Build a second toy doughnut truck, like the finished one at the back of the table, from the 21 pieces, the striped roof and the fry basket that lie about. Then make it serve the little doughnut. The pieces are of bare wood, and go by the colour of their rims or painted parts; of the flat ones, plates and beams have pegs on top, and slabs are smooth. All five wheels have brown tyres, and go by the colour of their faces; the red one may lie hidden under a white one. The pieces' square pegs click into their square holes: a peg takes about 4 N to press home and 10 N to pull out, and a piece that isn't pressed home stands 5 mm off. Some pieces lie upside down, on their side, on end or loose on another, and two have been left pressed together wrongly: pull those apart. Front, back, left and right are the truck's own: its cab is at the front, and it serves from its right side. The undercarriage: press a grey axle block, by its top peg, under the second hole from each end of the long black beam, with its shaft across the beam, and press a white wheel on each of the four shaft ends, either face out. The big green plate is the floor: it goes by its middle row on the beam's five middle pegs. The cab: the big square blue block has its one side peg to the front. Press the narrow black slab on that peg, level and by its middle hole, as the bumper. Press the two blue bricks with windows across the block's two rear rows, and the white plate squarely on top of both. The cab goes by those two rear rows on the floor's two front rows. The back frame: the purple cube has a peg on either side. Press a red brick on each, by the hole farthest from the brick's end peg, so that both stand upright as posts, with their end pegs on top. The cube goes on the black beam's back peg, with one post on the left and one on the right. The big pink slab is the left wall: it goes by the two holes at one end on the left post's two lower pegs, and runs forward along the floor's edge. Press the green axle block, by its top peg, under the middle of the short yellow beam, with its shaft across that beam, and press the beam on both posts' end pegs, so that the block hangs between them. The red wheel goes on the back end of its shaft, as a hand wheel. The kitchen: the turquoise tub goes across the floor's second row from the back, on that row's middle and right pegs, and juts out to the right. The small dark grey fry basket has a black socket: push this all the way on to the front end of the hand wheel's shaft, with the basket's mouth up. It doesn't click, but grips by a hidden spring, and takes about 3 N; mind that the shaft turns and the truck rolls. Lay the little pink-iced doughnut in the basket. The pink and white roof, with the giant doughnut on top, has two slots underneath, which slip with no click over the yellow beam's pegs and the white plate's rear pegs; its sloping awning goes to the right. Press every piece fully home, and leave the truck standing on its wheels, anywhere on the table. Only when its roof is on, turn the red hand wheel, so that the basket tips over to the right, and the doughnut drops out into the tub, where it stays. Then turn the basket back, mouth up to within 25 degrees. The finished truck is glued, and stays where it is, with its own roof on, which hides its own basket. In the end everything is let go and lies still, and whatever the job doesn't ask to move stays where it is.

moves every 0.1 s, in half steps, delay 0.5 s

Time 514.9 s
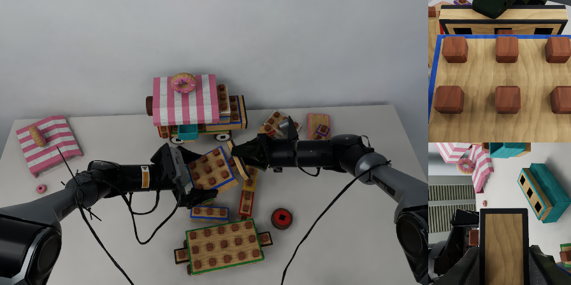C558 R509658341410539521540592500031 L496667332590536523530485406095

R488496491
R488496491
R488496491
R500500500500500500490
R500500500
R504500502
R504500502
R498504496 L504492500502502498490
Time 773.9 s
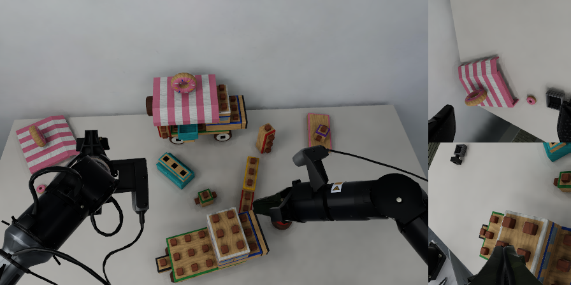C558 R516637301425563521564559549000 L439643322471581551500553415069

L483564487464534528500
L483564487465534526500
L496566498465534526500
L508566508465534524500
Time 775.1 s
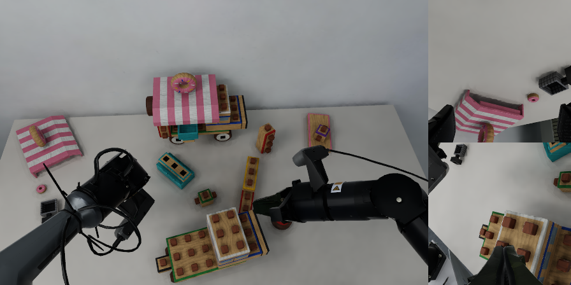C558 R516637301425563521564559549000 L440667325458586528447502415069

L555534527498508500500
L563540529498508500500
L574546536498508500500
L557540525498506500500
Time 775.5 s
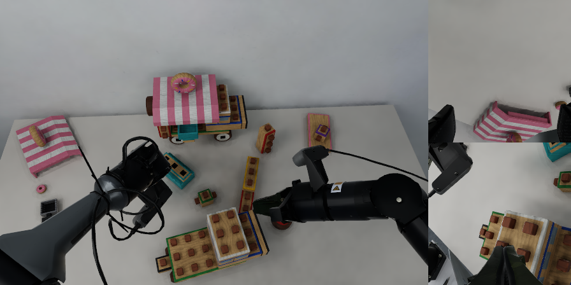C558 R516637301425563521564559549000 L448671332459586530443501418069

L555540519
L553542517498504500500
L555544517498506502500
L548540511496506502500
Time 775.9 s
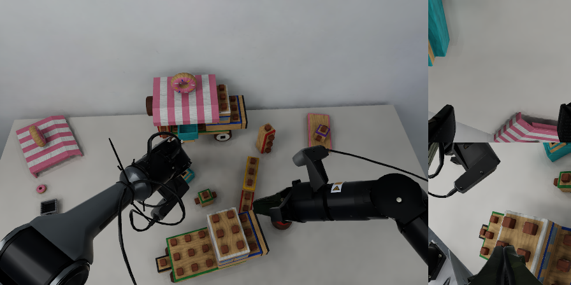C558 R516637301425563521564559549000 L458676338461586532440502420069

L532530506
L526526501
L522526499
L524528497
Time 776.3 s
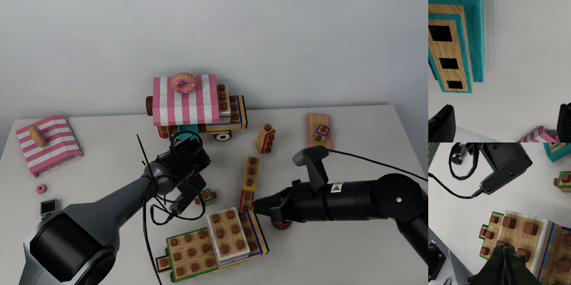C558 R516637301425563521564559549000 L465680342462587533438503421069

L522526497
L520524497496502502500
L518524495
L518524495
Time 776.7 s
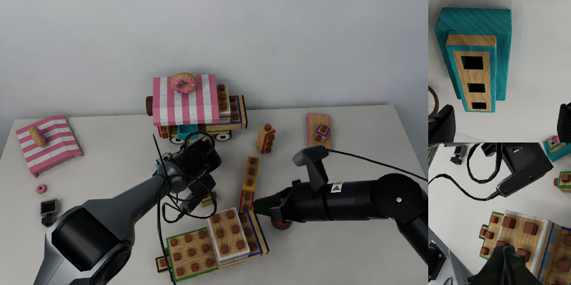C558 R516637301425563521564559549000 L470683344463587533437503422069

L516524495
L512520493
L509516490
L507514490
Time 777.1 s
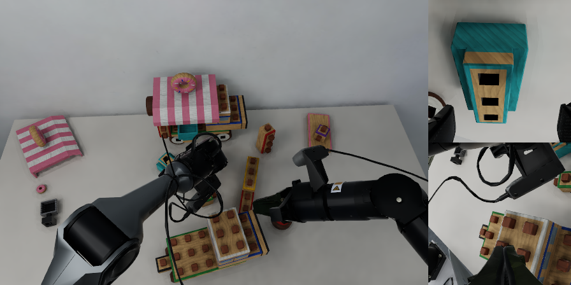C558 R516637301425563521564559549000 L472685345463587534437503423069

L505514490
L505514490
L505514490
L505514490
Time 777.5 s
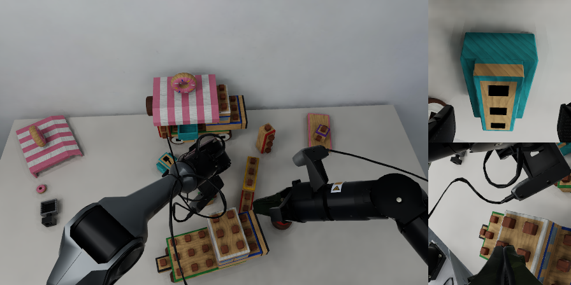C558 R516637301425563521564559549000 L474687345463587534436503423069

L505514490
L505514490
L504512492
L502508494
L500504496
hold
L504506500500502500500
L510510501
L514512503
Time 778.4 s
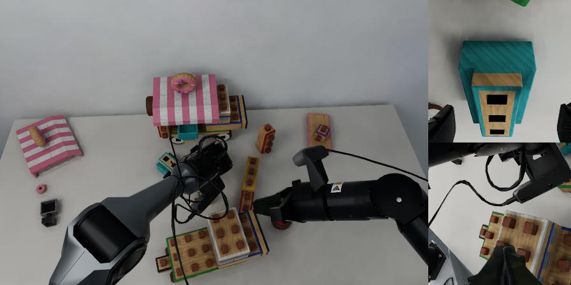C558 R516637301425563521564559549000 L475688344462587533436501423069

L516512505
L512508503
L506504502
hold
hold
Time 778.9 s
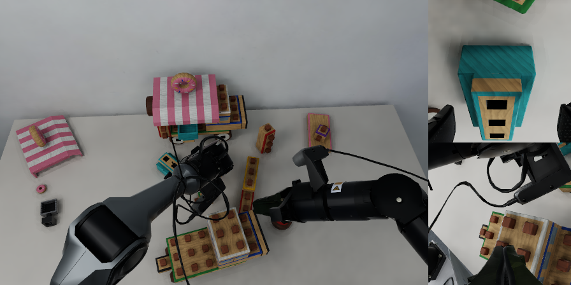C558 R516637301425563521564559549000 L476689344462587532436501423069

hold
hold
R502484508506498498516 L498506502
R501468516514496497516 L496510504
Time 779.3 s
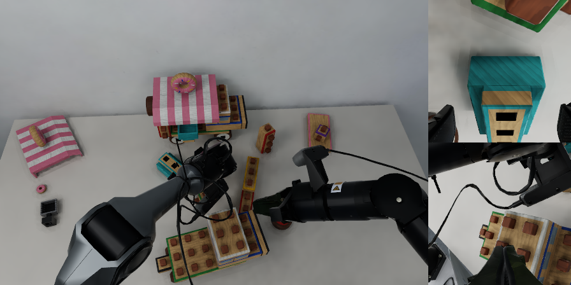C558 R516637301425563521564559549000 L477690345462587533436501424069

R503442528526494495540 L494518506
R504426532534490492532 L489524509
R505438526528490492518 L491524510
R507438524529490490536 L487526511
R509436524529490488534 L483526513
R507444522527492489520 L483522511
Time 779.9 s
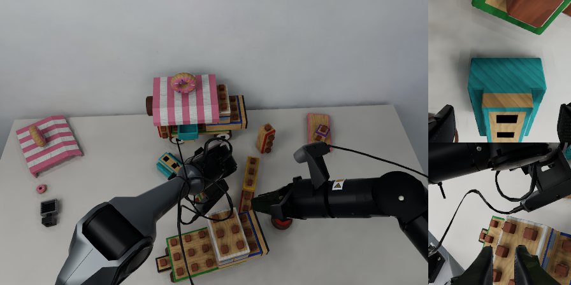C558 R516633303425562525564556553028 L477691345462587532436500423069

R513442527529492488522 L485522511
R516438531533494484520 L485520511
R515454525525496485510 L487516509
R520458529527500483500 L488514507
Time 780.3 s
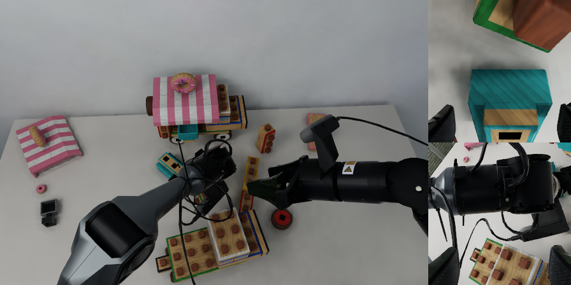C558 R517620308427558534563540567078 L476695346463587532436501423069

R526460535531502480500 L488514507
R534462546535504476500 L490512505
R539464554539508474500 L490510505
R545474562540510472500 L492506506502502500460
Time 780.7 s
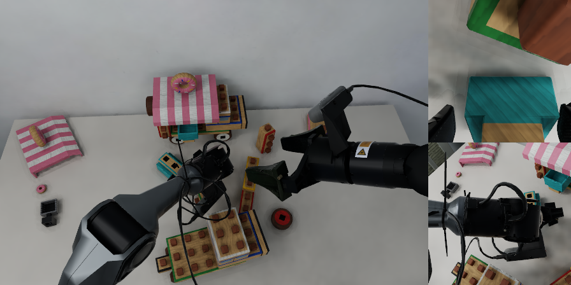C558 R519610312429556542563525573098 L475697346463587532436501423069

R547480567540514470500 L492506506502502500460
R549482565540514470500 L492506506502502500460
R549482563540514468500 L492504504500502500460
R547480559540512468500 L492504504500502500460
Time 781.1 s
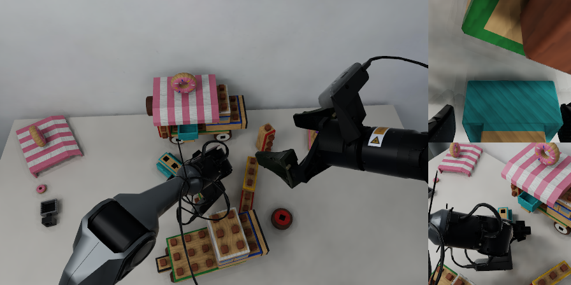C558 R523605317435555553566505575098 L475698347463587532436501423069

R547480557538510468500 L490504503500502500460
R545480552538510468500 L492494504
R543478548536510466500 L492484504
R542476544536508466500 L482460501502500500490
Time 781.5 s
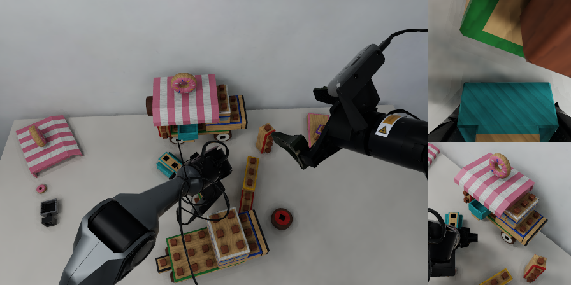C558 R531602327448551568569478569098 L475698347463587533436501423052

R540472542536508464500 L472434497
R532474536532506468500 L455422488502494500490
R526476529528506471500 L439422479502492500490
R523478525525504473500 L429430474502490498490
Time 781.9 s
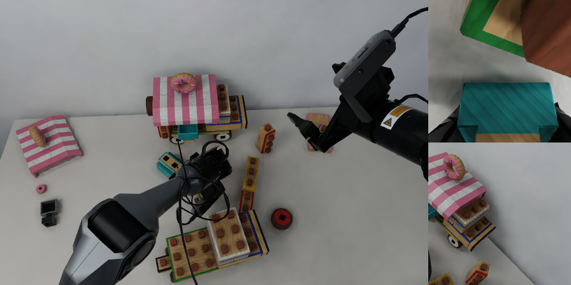C558 R539598336461542582565450557098 L475697347463587533435501424052

R521478523523504475500 L425436470502492498490
R517478521523502475500 L425438470504492496490
R517476519521502475500 L425440470506492496490
R513484515515502483500 L449458479506494496490
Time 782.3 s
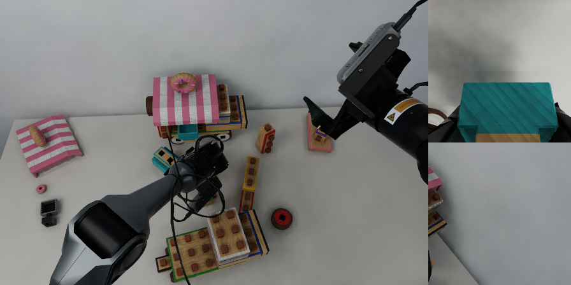C558 R544595340469534589558432546098 L471688346463586534437503422052

R513480515519502477500 L458454494519498489490
R515474517524502471500 L460444506531500484490
R517470519528502463500 L471440522539502476490
R517468517528502459500 L486440537545504474490
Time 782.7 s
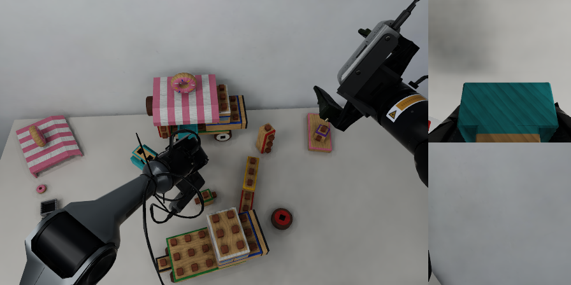C558 R547591343474526593548420536098 L459678341462586533442505419052

R515472515528502457500 L508446544544508472490
R513476513526502457500 L522450545544512470490
R511480511522502455500 L530448544542514470490
R512482509520502455500 L534446540542516468490
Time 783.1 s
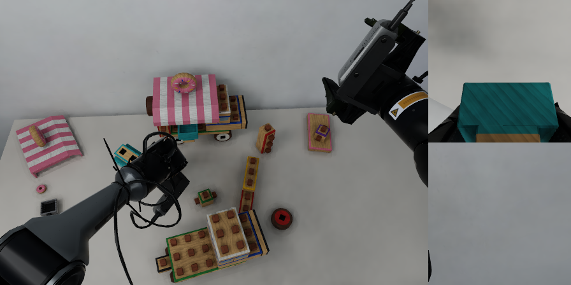C558 R550588345478519596536410526098 L453670340467585541444518419052

R510482509521502453500 L538442532540518468490
R506482506521502453500 L541438524538518466490
R496476504524498457500 L539436512536520464490
R488468501528494459500 L538434504534520464490
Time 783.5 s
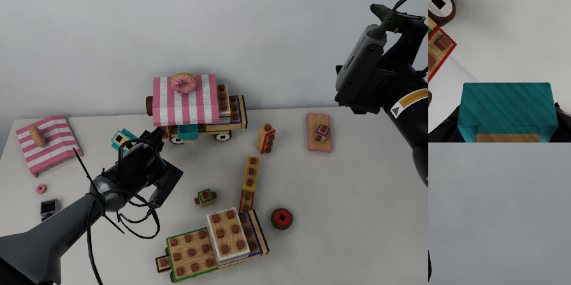C558 R552584347482510598513402512098 L456663346481578560446543428052

R470452494534486470500 L535436490530520462490
R457438488537480480500 L535436478528522461490
R445430477541474488500 L551438479524528461490
R441428471541472490500 L569440482522534465490
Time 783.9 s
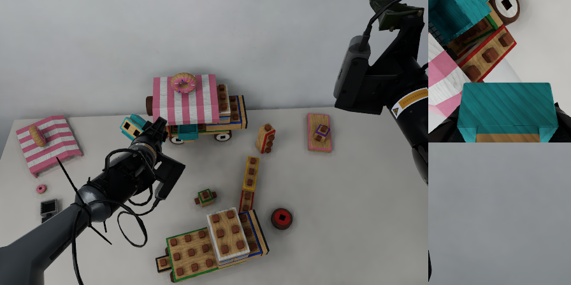C558 R554581348484503599488401501098 L462656351500566575450565443052

R442438465539474486500 L579438482522538467490
R444446463537476482500 L581438476520538467490
R461466474525482487500 L555454481515526477490
R467484480521488479500 L552452473515526477490
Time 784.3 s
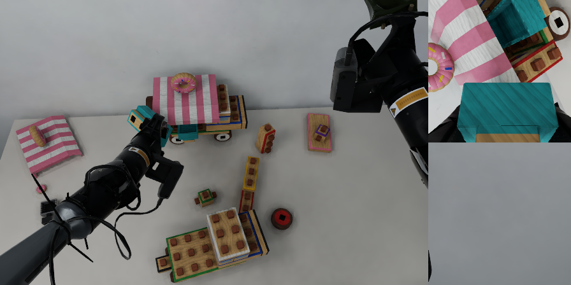C558 R548571347472484595475406477098 L469646349523551583460583460052

R471498484520494471500 L554446463515530475490
R473508487520498465500 L549446439512534469490
R475512489518500461500 L538452420506534466490
R482510493514502469500 L524464427501528472490
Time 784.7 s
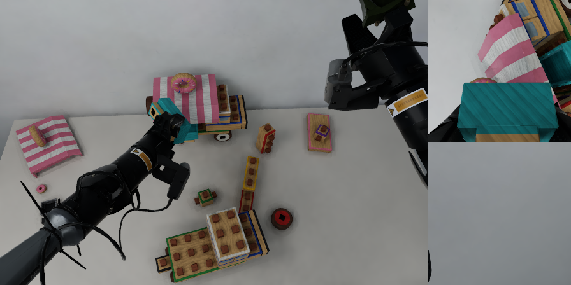C558 R541563343461471587472414458098 L480639347542541581467590472052

R482512491514500469500 L524468425499528474490
R480514491516500467500 L528466419499532472490
R482512491513500473500 L526470431499528476490
R478512491514498471500 L526470425499530478490
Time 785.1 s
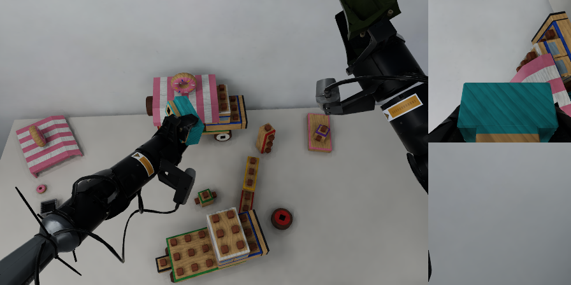C558 R537563341453469583459424449098 L488634340559530575476595481052

R477514489516496469500 L526470419497532478490
R479514489513496473500 L522474427497528480490
R475518487514496471500 L522478421495530480490
R473520485516494469500 L521484413491532479490
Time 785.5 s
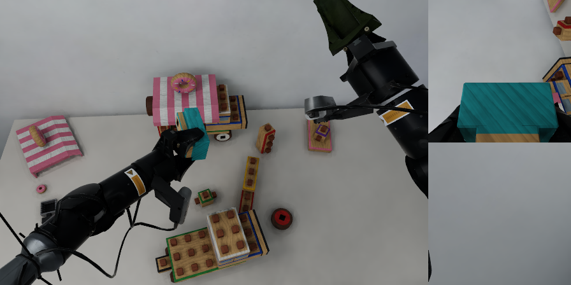C558 R535564340448471581446437443098 L492630329572523565486597482052

R477516485513494473500 L518486423493530484490
R469526482514490469500 L516506423487530485490
R467534480514488465500 L516524423481530487490
R475528485511490473500 L509520440485522489490
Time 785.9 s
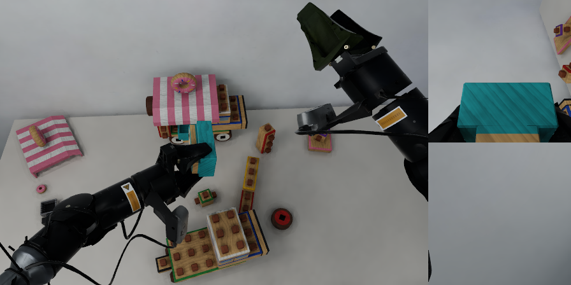C558 R532566338443473578439451438098 L496627319582517554492598481052

R471544484509488472500 L507526452484518491490
R465560482508484468500 L506534460482516493490
R471552486503488474500 L504528468484512495490
R471560486499486476500 L503524476486510495490
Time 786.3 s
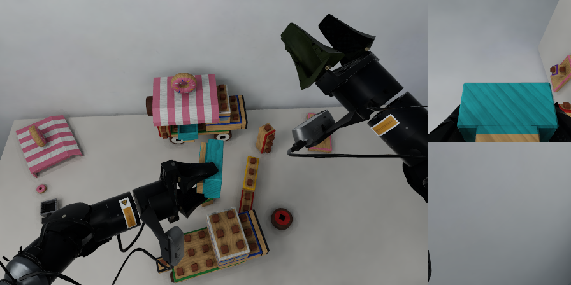C558 R527570335433479571435469430098 L499629306591514538496596474052

R471572488495484478500 L501520480488508495490
R467584484493480478500 L501520480488508495490
R469590484489480479500 L501512484492506496490
R473594485487480481500 L501506490494504496490
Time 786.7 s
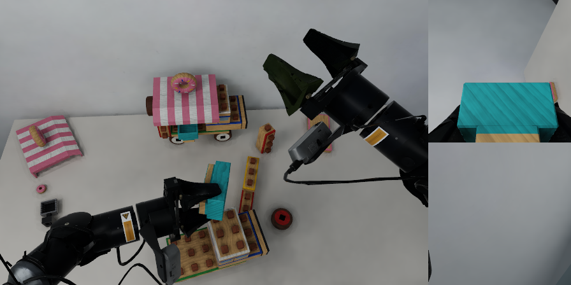C558 R522577332426486565437482424098 L500634301594515531496594467052

R475596485485480483500 L498502492496504496490
R482572491489486487500 L498500492496502496490
R483570487487486489500 L498500492
R483576483485484487500 L498500492
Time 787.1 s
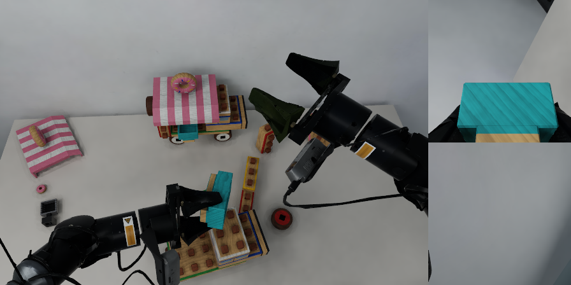C558 R518587329419495558443486419098 L500636299595516528495593464052

R481588475483480487500 L500500492
R487570483487486489500 L500498492
R489568477487486489500 L498498492
R488572471485484489500 L498498494
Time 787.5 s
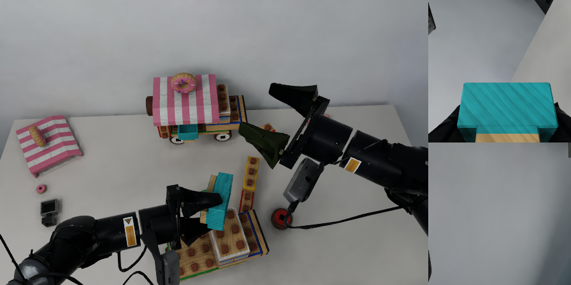C558 R514599326414504550450485415098 L500637299595516528495593463052

R486584463481480489500 L498498494
R489566473484484491500 L498498492
R492564468484484493500 L498498492
R492566462482482493500 L498498492
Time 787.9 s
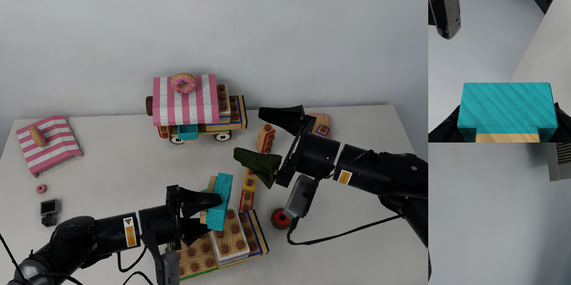C558 R512609322410513542457482412098 L500637299595516528495593463052

R492574456480480491500 L498498494
R494560464484482491500 L498498494
R496552468486484493500 L500496494
R498546470486486495500 L500496494
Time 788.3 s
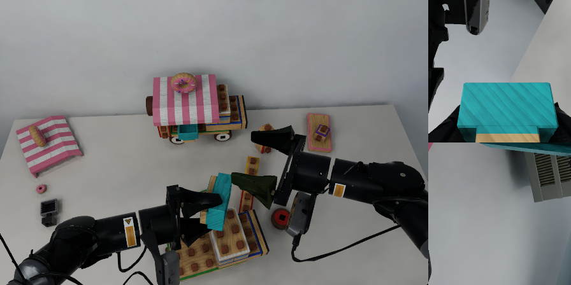C558 R510619316407520532464477409098 L500637299595516528495593463052

R500542470486488495500 L500496494
R499538474486490495500 L500496494
R499532480488492495500 L500494494
R499528484490494497500 L500494494
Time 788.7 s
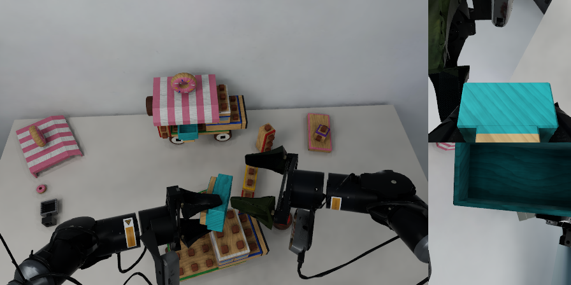C558 R509628310405525520473471408098 L500637299595516528495593463052

R495524488492494498500 L500496496
R493524490492494498500 L500496496
R489522489492496498500 L500496496
R487522489492496498500 L500496496
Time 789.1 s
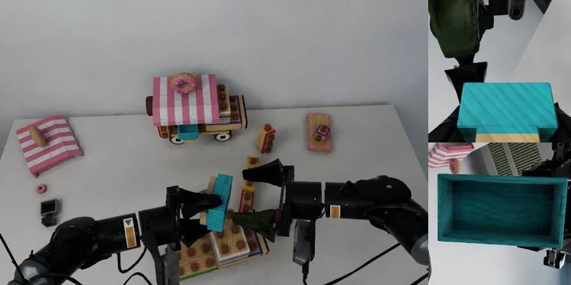C558 R509633305405527514477467408098 L500637299595516528495593463052

R489520489492496498500 L500496496
R492516498494498498500 L500496496
R496512502 L500496498
R496512502
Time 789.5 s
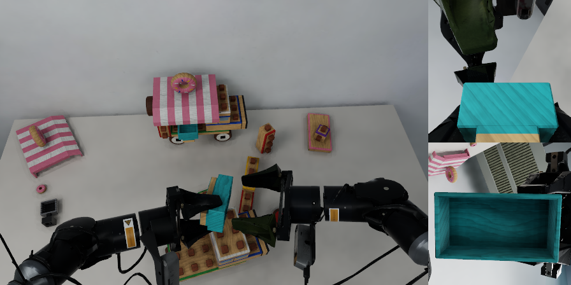C558 R508635304405528511479465409098 L500637299595516528495593463052

R496510502
R496510502
R496510502
R496510502
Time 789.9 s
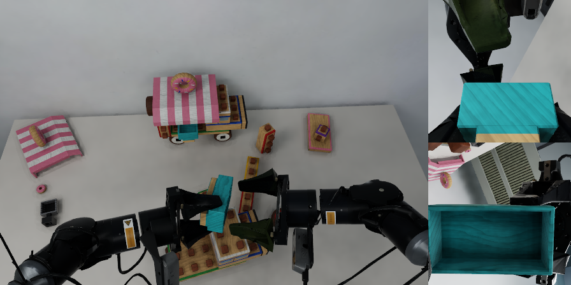C558 R507637302405529509481464409098 L501637298595515527496592462052

R496510502
R496510502
R498508502
R500506502
R500504502
R500504502
hold
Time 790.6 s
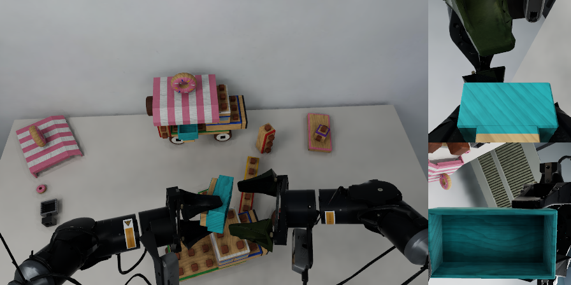C558 R507637302405529508481463409098 L501637298595515527496592462052

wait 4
R494502504
R488502503
R490502501
R496498502
